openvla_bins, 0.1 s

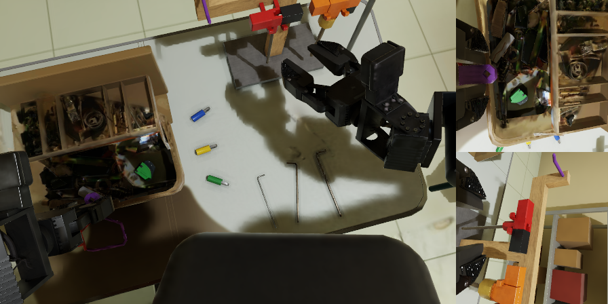R 133 -176 632, -49 -67 57, 85 -51 13, 46. L -250 97 630, 7 -15 99, 98 -19 -10, 26. Camera 780, 0 -23 -97

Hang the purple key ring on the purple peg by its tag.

128 128 128 128 128 128 142 128 124 127 131 127 130 0
